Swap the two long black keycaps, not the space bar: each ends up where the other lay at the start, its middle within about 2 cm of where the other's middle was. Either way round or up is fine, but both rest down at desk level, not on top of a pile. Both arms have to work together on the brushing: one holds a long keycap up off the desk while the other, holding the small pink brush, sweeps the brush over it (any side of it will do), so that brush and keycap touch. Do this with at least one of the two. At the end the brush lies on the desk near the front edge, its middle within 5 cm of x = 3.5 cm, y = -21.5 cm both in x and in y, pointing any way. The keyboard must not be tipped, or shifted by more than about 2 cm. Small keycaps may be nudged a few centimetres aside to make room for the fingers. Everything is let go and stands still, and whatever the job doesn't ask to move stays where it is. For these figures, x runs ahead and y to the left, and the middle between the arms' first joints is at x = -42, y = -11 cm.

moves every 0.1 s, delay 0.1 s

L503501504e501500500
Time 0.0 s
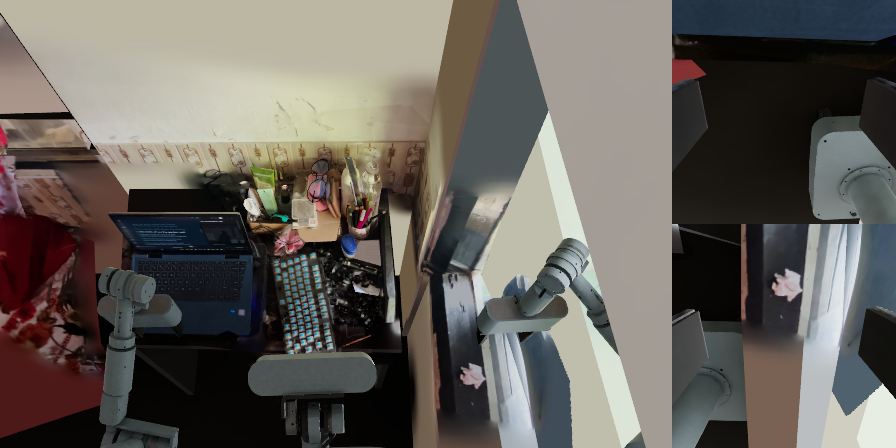C561 R588789338498600498600503506088e655748296 L389814350502600498600498500088e384792285

R498500500 L514504516504500501500e503499503
R498500500 L527509528508501503500e506499503
L541512538510502504500e508498506
L556515543513502504500e511498508
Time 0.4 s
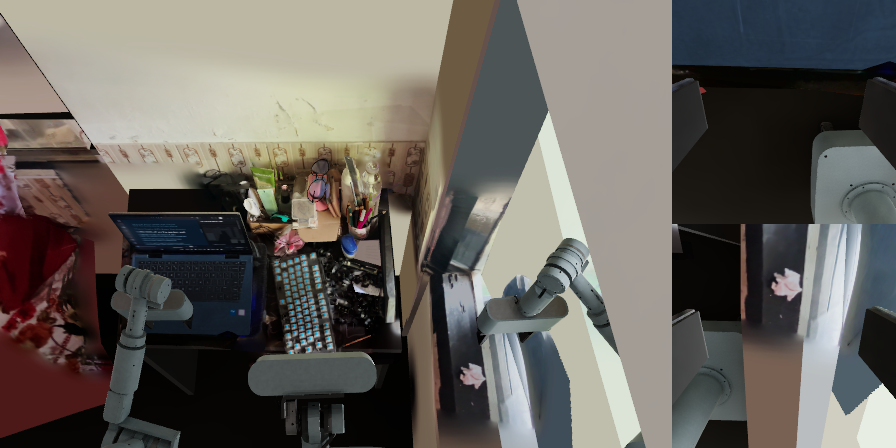C561 R588789338498600497600502506088e655748296 L396817358498600506600502499088e385791285

L569516545516504503500e513498507
L581517544517506502500e515497508
L592516538518508501500e517497509
L601514529520511498500e517497508
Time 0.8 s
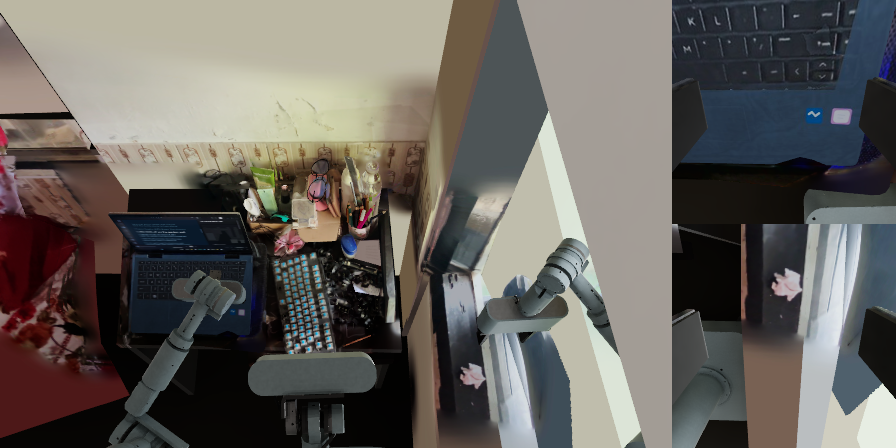C561 R588789338498600497600503506088e655748296 L426825377495596529600507494088e390791288

L607512517519513496500e517497506
L606510504517514495500e518497506
L602508494516515494500e517497505
L591507485513515493500e515498504
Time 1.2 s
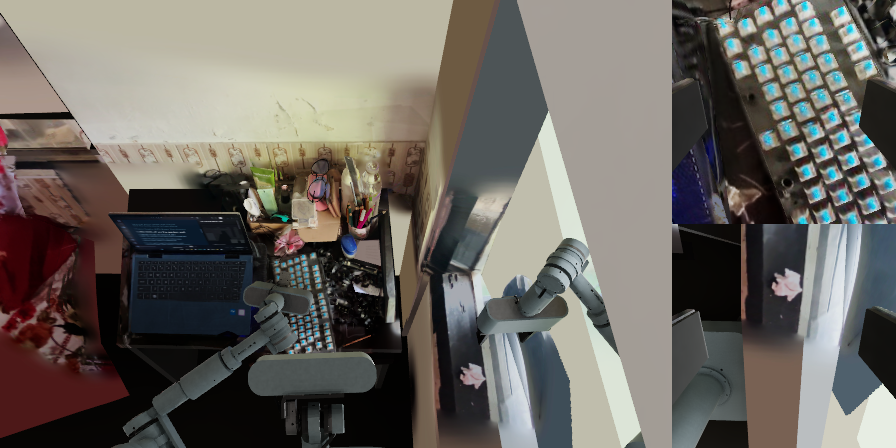C561 R588789338498600497600503506088e655748296 L469831384508584554597505478088e397790291

L577506480510514493500e513498503
L557504481507510495500e510498502
L534501488504506497500e508498502
L514498496501503499500e504499502
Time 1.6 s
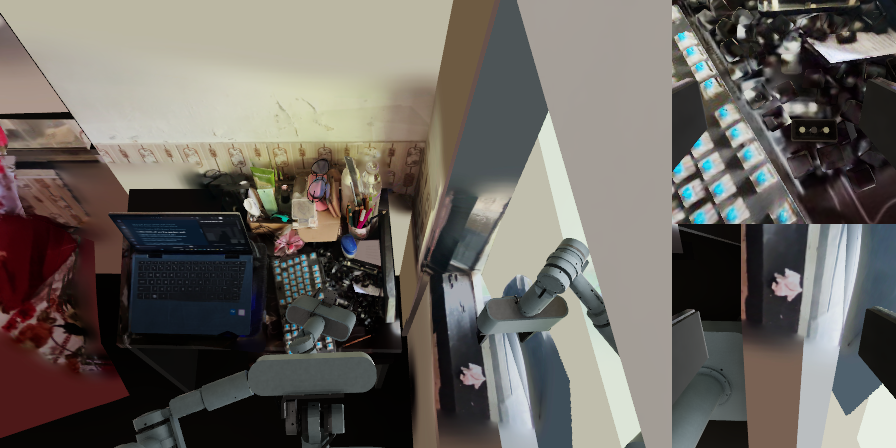C561 R588789338498600497600503506088e655748296 L498835377524575561593501462088e401789292

L504497500
L503496502
L503496502
L503496501
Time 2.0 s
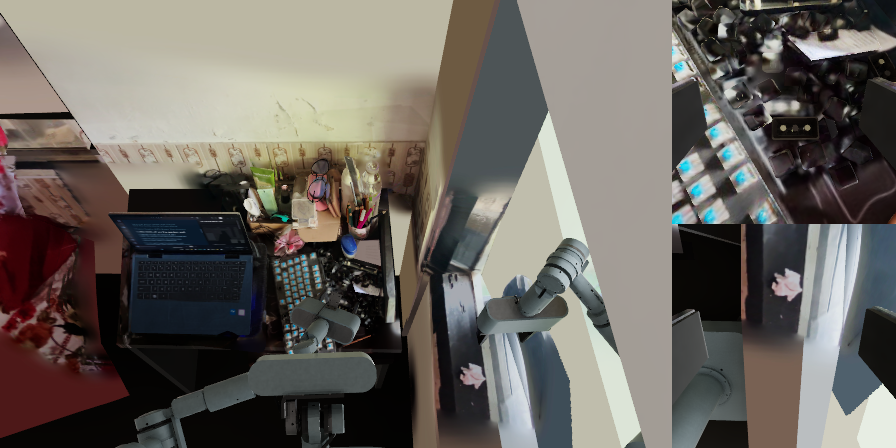C561 R588789338498600497600503506088e655748296 L499835376525575561592501461088e401789292

L502498501
L501499501
hold
hold
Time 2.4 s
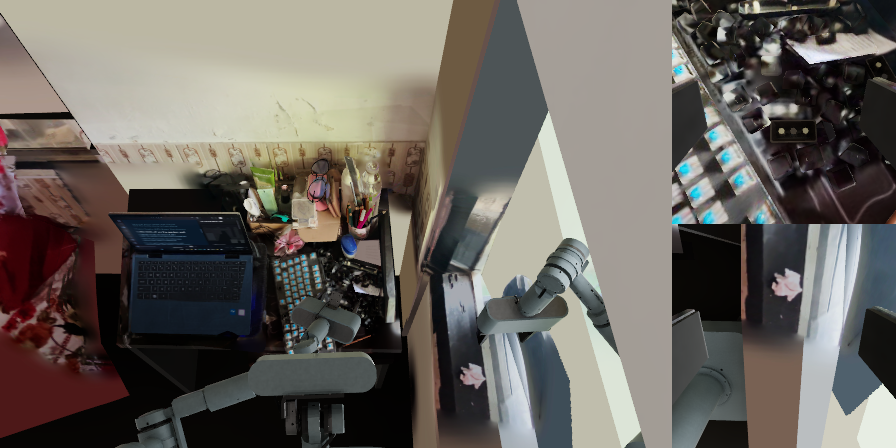C561 R588789338498600497600503506088e655748296 L500834377525575561592501461088e402789292

hold
R499500500500494500500 L501502500500500500487
R500500500500489500500 L502504500500500500487
R500500500500485500495 L502506500500500500476e512511480
R500500500501482500495 L502507500500500500480e516514474
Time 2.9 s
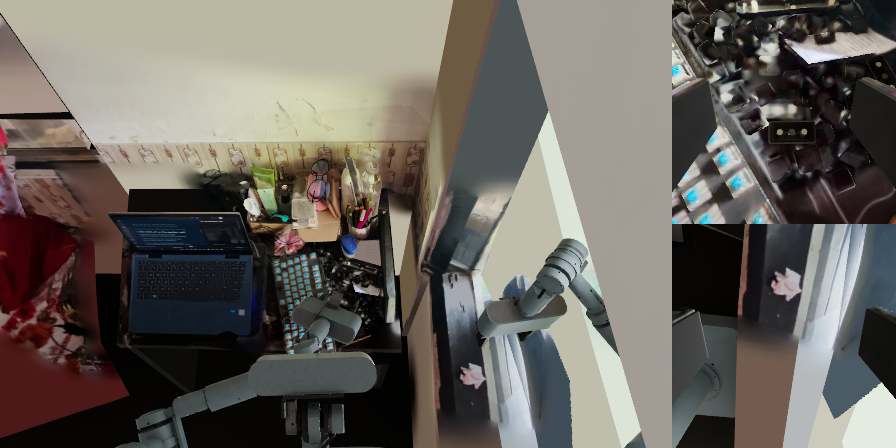C561 R588789337498600497598503518086e655748296 L500835377525575562592501461070e402789291

R500500500501482500494 L503510497499499499473
R501500500500482500495 L503509499500499500478
R500500500500482500494e504490501 L502508500500500500472e513507482
R500500500501482500500e505489501 L502508500500500500478e516509477
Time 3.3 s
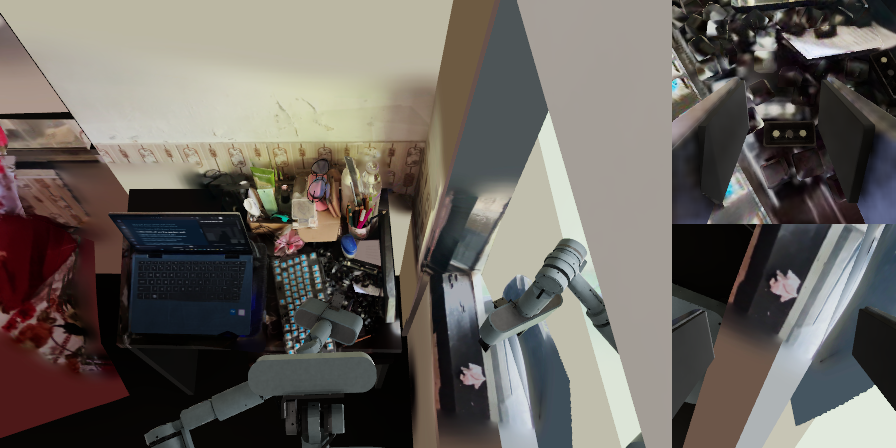C561 R588790337498600497589503545079e656746296 L501838377525574562592502461032e407793284

R501499500501481500495 L503509498499499499480
R500499500500481500500 L503508499499500500486
R500500500500482500495 L501509500500500500492e508503489
R500500500501482500495 L500509500e508504486
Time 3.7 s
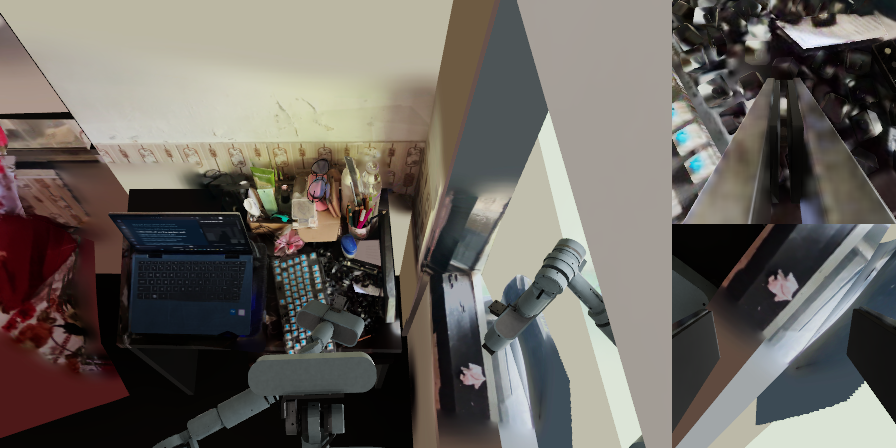C561 R588789337499600497573503568073e657743296 L502841377525574562592501461002e411795279

R500500500501482500494 L502508497
R500500500500482500500 L504503498
R501500500500482500495e503491501 L507501497
R500500500500482500500e504490501 L510500495
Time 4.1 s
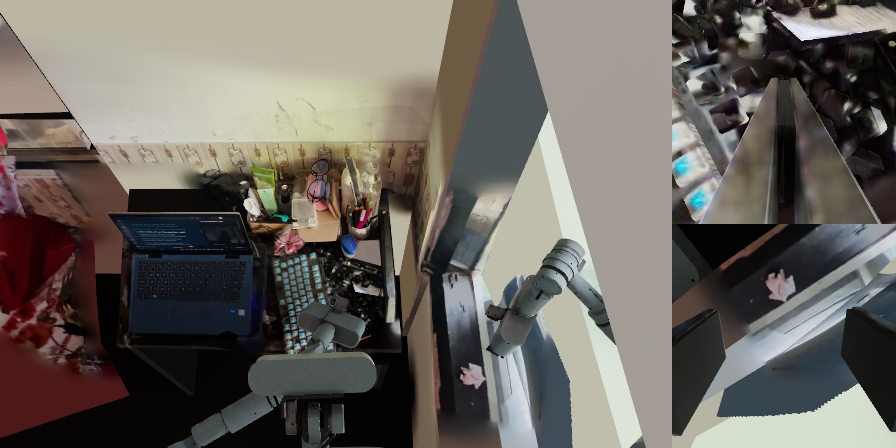C561 R588789337499600498551503586066e658742297 L503843377525574562592501461000e414796276

R501500500501482499495 L510500495
R500500501501481500495 L509501496
R500499500500481500494 L501502500
R501500500500482500500 L495502503e499502496
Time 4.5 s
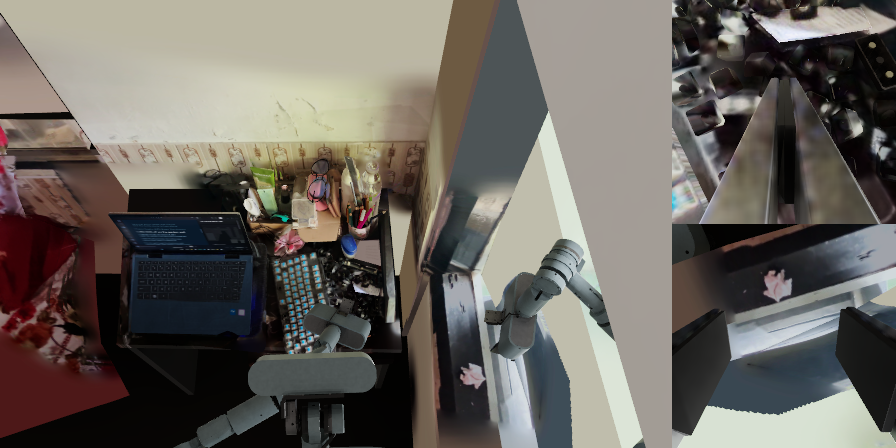C561 R588789338500600498525502597059e659739297 L507843376525574562592501461000e416795275

R500500500501484500495 L492501503e498502497
R500500500500486500500 L492501503
R500500500500488500500e503492500 L493501503
R500500500501487500495e504490500 L496498502
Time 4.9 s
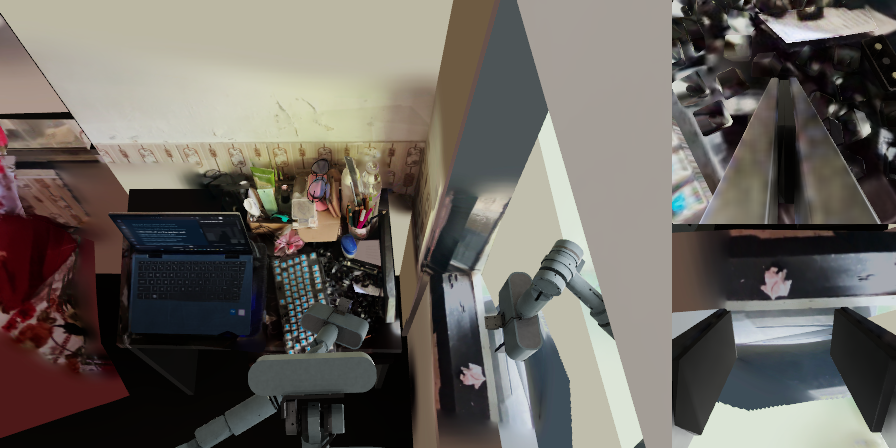C561 R588789337500600498501502600054e659738297 L505843377526574562592500461000e416796275

R501499500501485500500 L497495501
R501500500500489500500 L499496500
R500500500500492500500 L499496499500500500514
R500500500500491500500 L499495499500500500514
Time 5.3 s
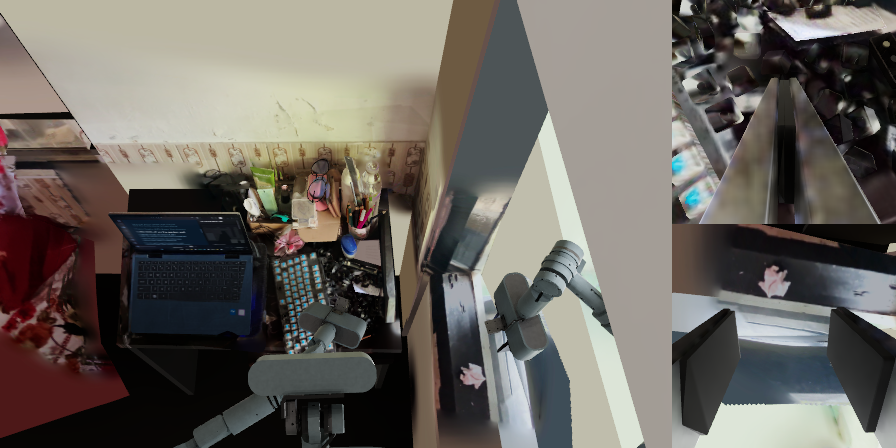C561 R588789337500600499483501599050e660736296 L504843377525575562592501461004e415796275

R500500500500491500500 L500495500500500500506
R500500500500492500500 L500496500
R500500500500495500500e502492500 L500498500
R500500500500497500495e503491500 L500498499500500500523
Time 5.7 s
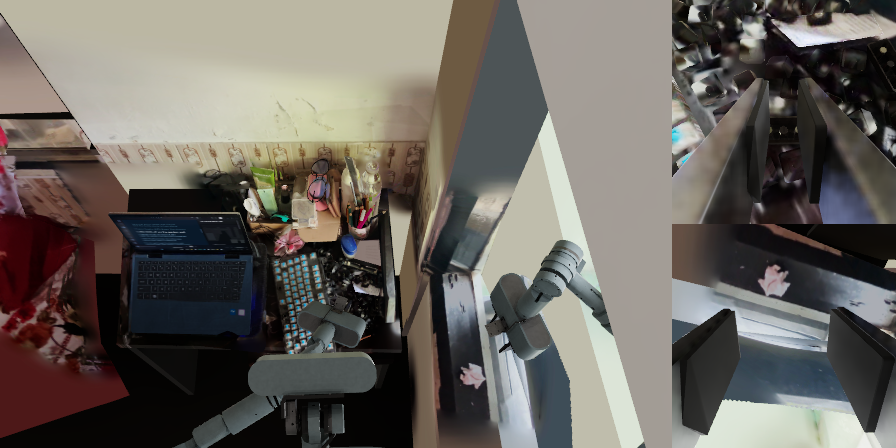C561 R588789337500600499471501596050e660735296 L503841377525575562592501461015e415796275

R501499501500497500495 L499497498500500500523
L500497499500500500509
R500500500500498500500 L500498499
R500500500500497500500 L500498499
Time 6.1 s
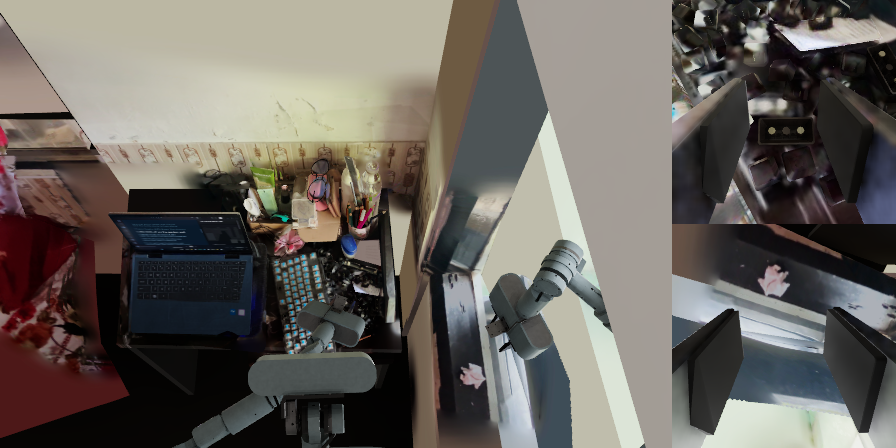C561 R588789337500600499467501594046e661733296 L503840377525575562592501462038e415796275

L499499499500500500511
L499499499500500500511
L500501499
Re502492500 L501502499
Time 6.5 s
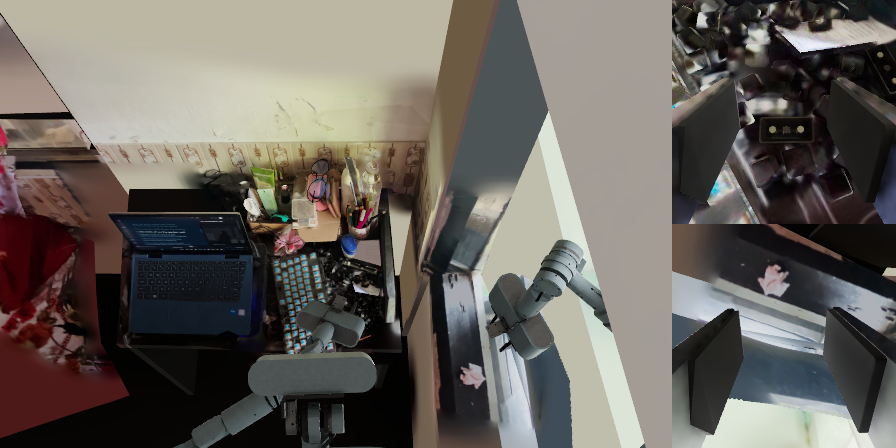C561 R588789337500600499465501594046e661733296 L502839376525575562592501462050e415796275

Re503491500 L500502500
L500503500
L500503500
L500502500
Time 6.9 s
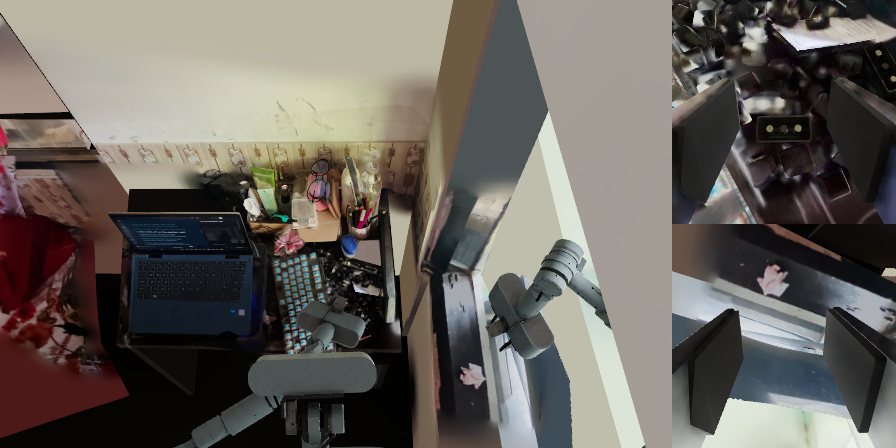C561 R588789338500600499465501594046e662731297 L503840376525574562592501461050e415796275

L500502500
L500502500
hold
Re502494500
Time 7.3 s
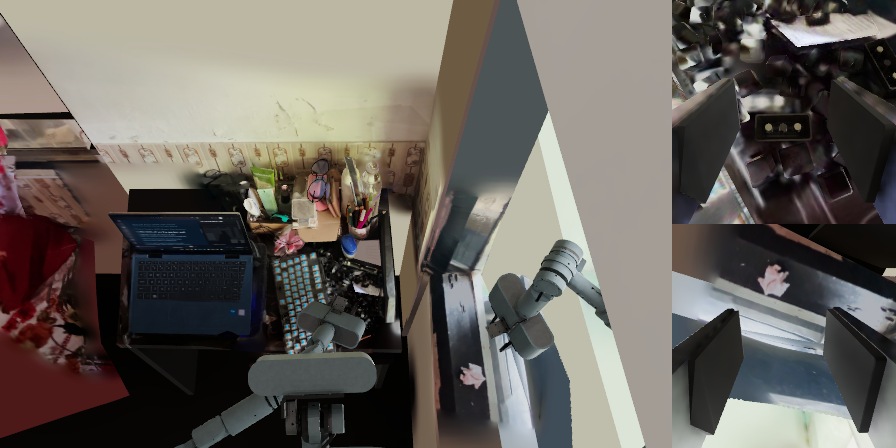C561 R588789337500600499465501594046e662731297 L503841376525575562592501461050e415796274

Re502494500
hold
hold
hold
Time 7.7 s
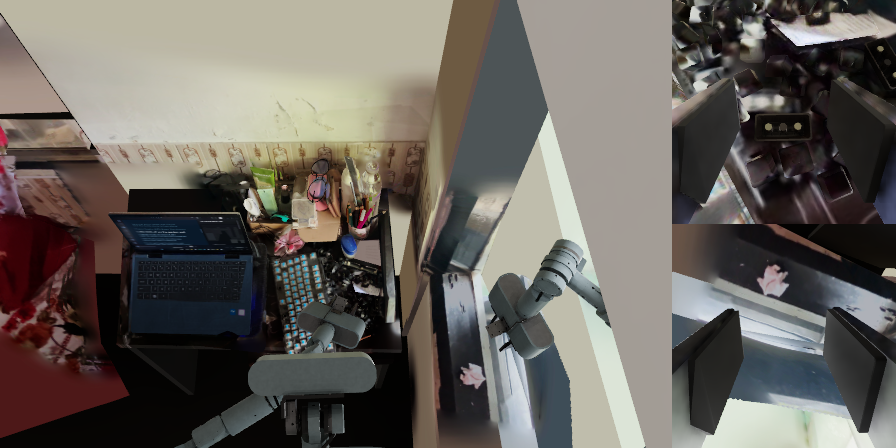C561 R588789338500600499465501594046e662730297 L503841376525575562592501461050e415796274

hold
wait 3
L500502499
L499503499
L499503498
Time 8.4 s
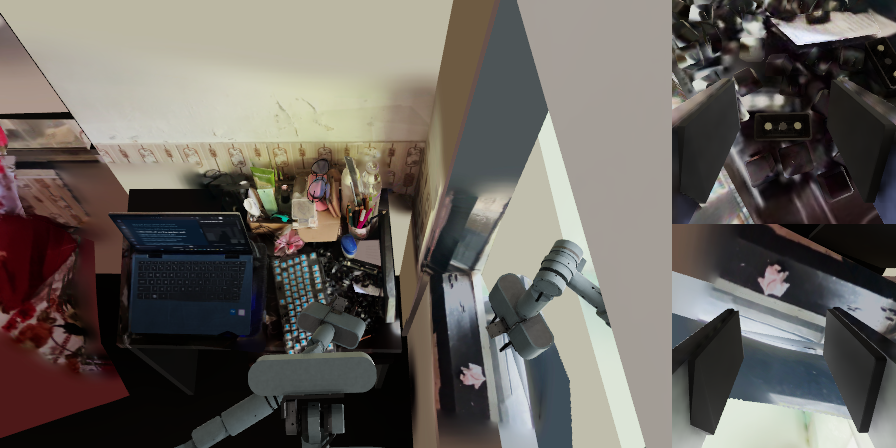C561 R588789337500600499465501594046e662729297 L503841376525574562592501461050e414796274

L499502499
L500502500
L500503500
L500503499
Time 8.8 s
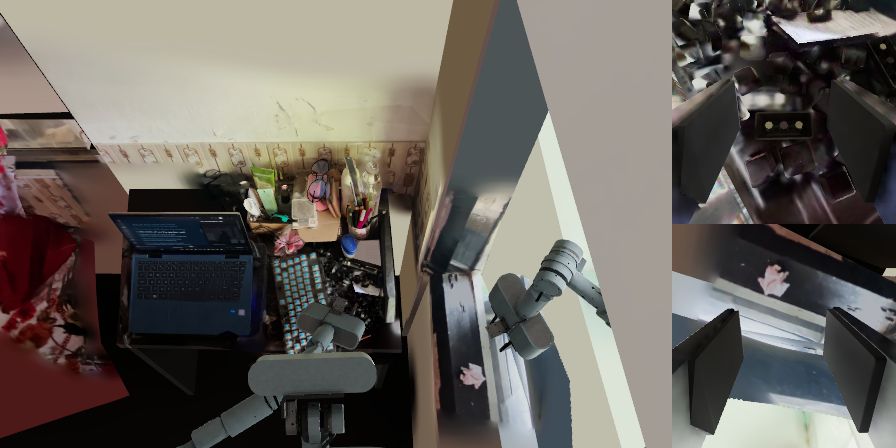C561 R588789337500600499465501594046e662729297 L503841376526574562592501461050e414796274

L500503499
L499504499
L499504499
L499504499
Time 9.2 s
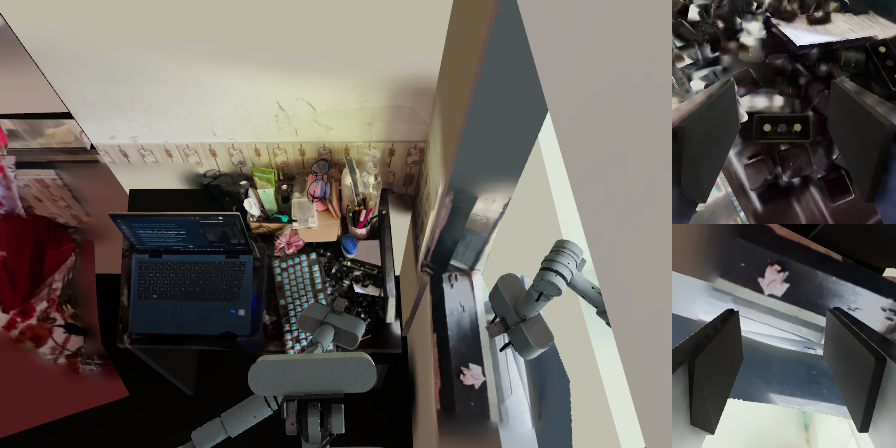C561 R588789337500600499465501594046e662729297 L503842376526573563592500462050e414797274

L499503499
L499504499
L499505499
L499505499
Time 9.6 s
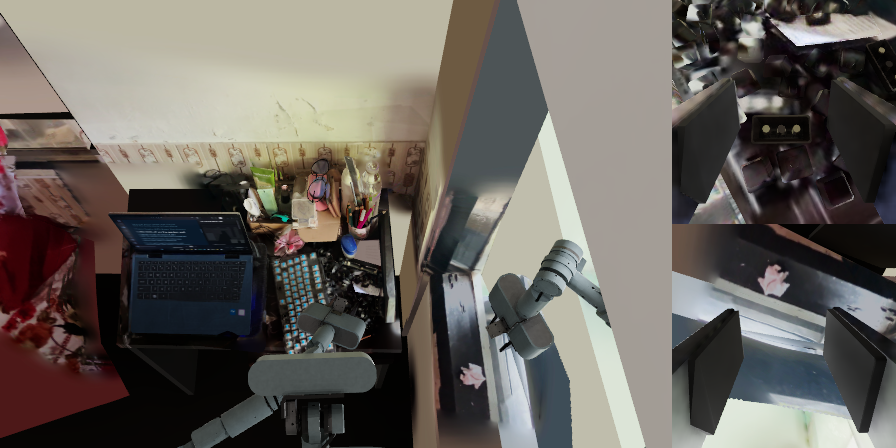C561 R588789337500600499465501594046e662729297 L503842376526573563592500462050e414797274

L499505499
L499505499
L499504499
L499503499
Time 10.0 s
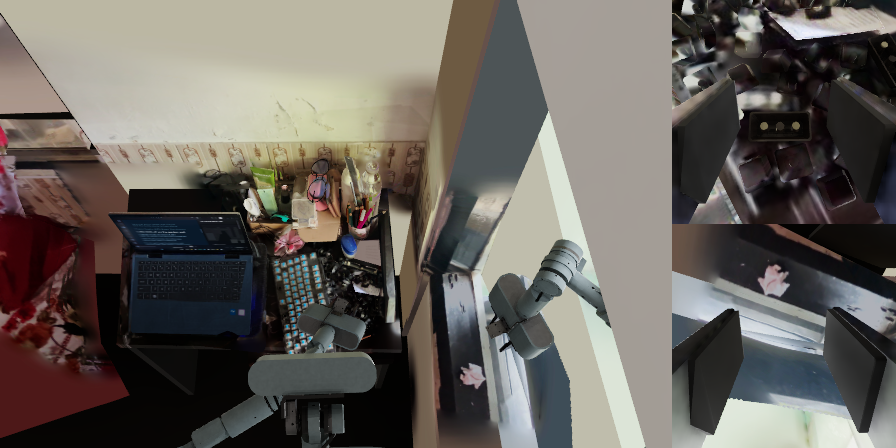C561 R588789337500600499465501594046e662729297 L503843376526573563592500462050e414797274

L499502499
hold
hold
hold
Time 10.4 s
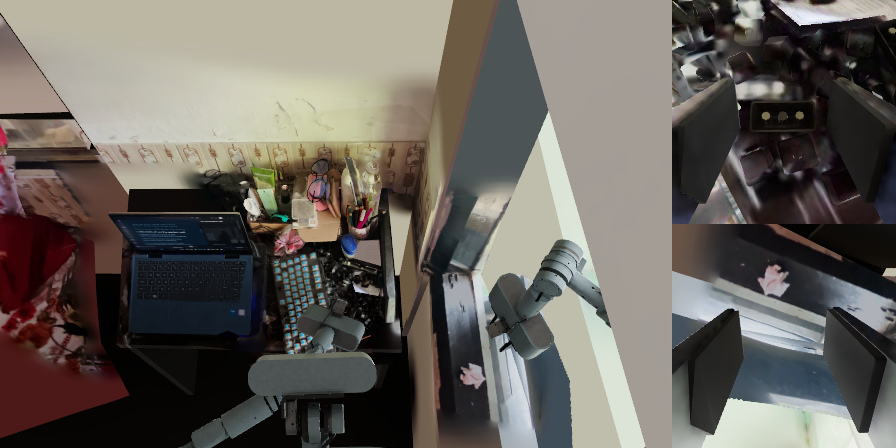C561 R588789337500600499465501594046e662729297 L503845375525574562592501461050e414797273

hold
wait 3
L500501500500499500492
L500501500500499500492
L500501500500500500484
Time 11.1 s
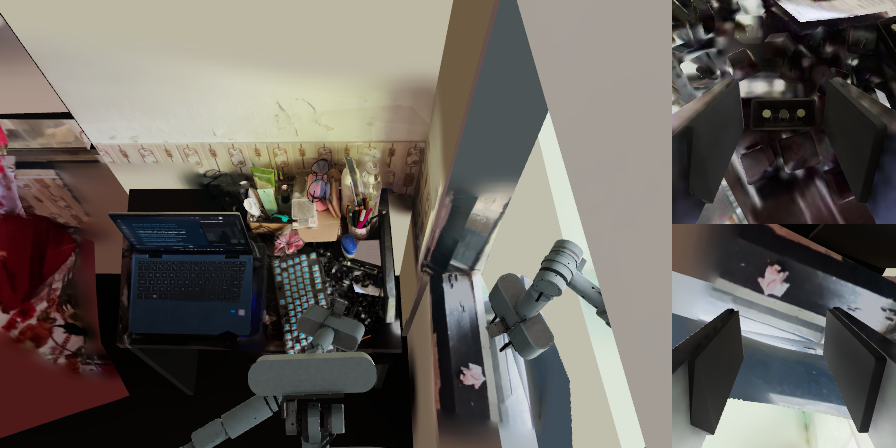C561 R588789337500600499465501594046e662729297 L502845375525574562592501461044e414797273

L500501500500500500486
L500501500500500500493
L500500500500500500493
L500497500500500500493
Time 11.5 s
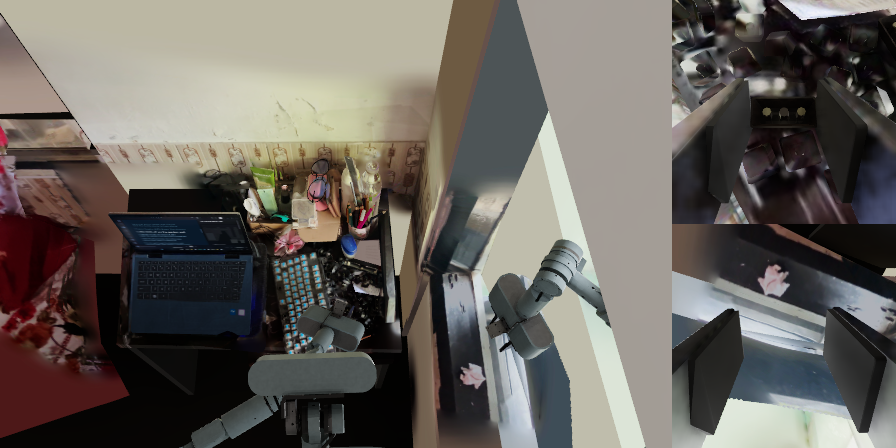C561 R588789337500600499465501594046e662729297 L502845375525574562592501461035e414797273

L500494500500500500504
L499490500500501500500
L499487499500502499490
L498486499500503499490
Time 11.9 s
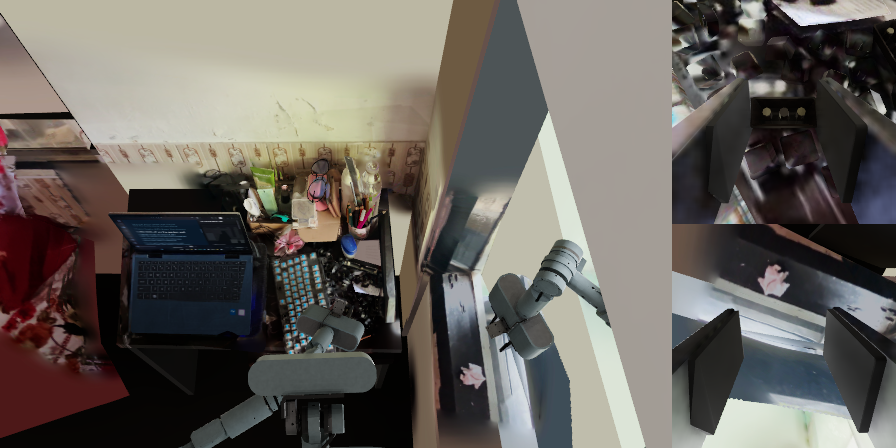C561 R588789337500600499465501594046e662729297 L502843375526575561592501461035e413797273

L498491499500502500504
L495493497501506499500
L492492494502511498490
L489493494502511498490e475505496
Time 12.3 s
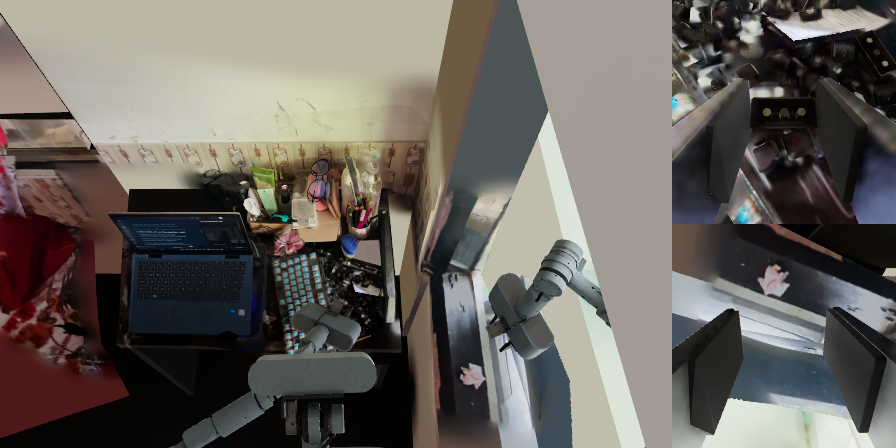C561 R588789337500600499465501594046e662729297 L501839374531574560589500454035e408797274

L490493493501511498504e478504495
L490494492500511498500
L490493494501511499490
L489493495502511499490
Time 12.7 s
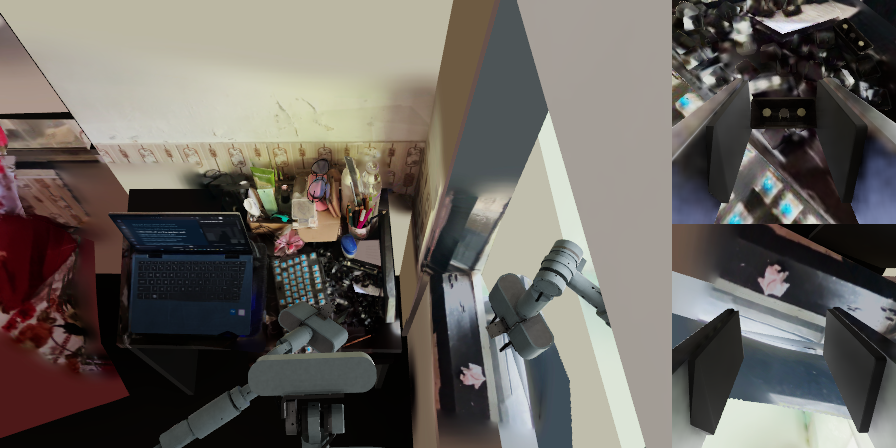C561 R588789337500600499465501594046e662729297 L497836370544572554579498439035e397799273

L489493494502512498504e478501497
L489493494501511498500e482501495
L491493493501510498490
L490493493501512498490
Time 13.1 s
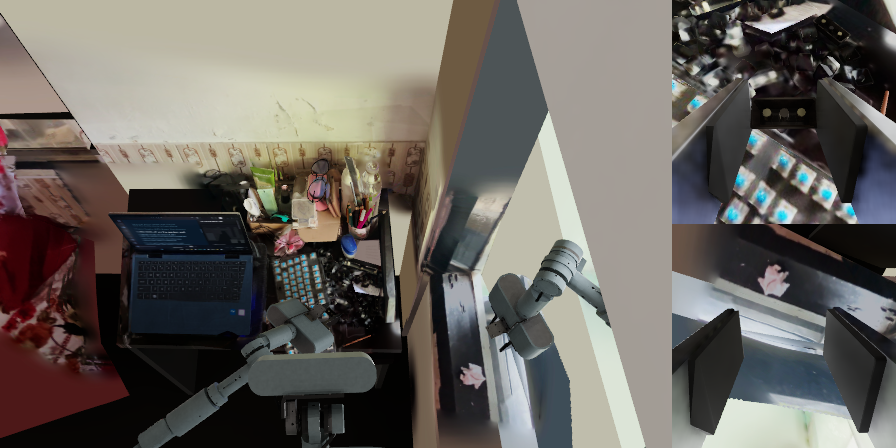C561 R588789337500600499465501594046e662729297 L494833367554569547568497426035e387798274

L489493494501512499504
L488492495502511499500e480495504
L489492494502511498500e483496501
L490493494501511498500
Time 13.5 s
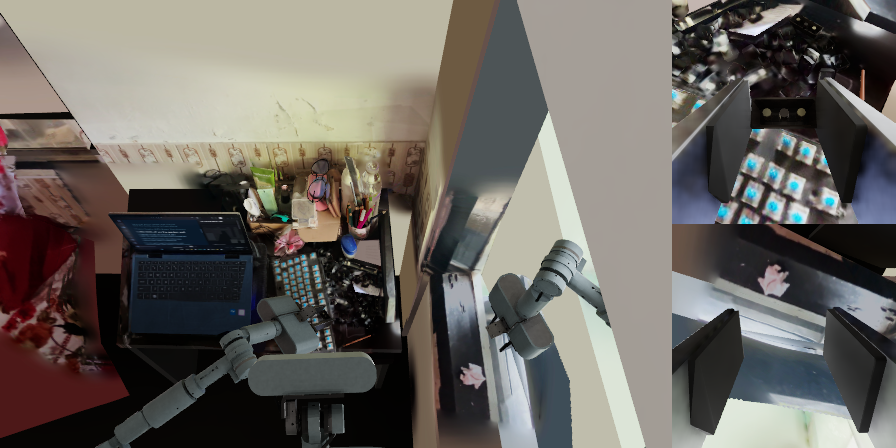C561 R588789337500600499465501594046e662729297 L490829364564567538553498415035e375795277

L490493494501511498500
L489492494501511498500e481491508
L489494495501511499500e486493505
L490493495501511498500
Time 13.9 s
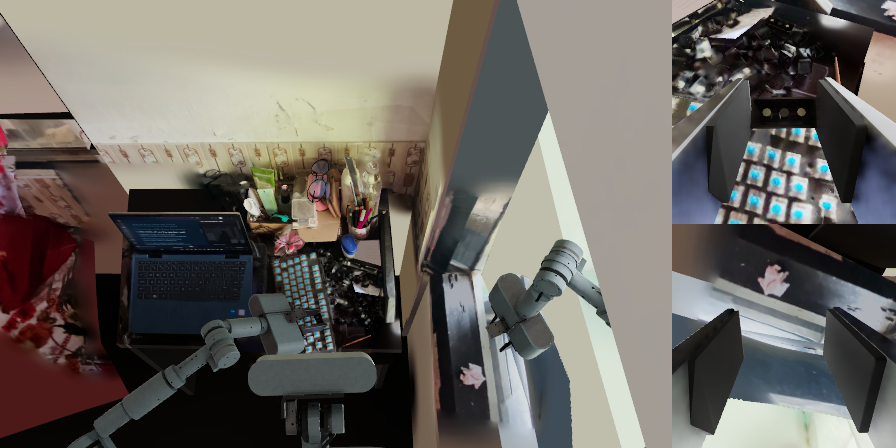C561 R588789337500600499465501594046e662729297 L486826360572564527537497407035e366790281

L489492494501512498500
L489492495502511499500
L489492496502511499500e495496503
L489493494501512498500e500499500
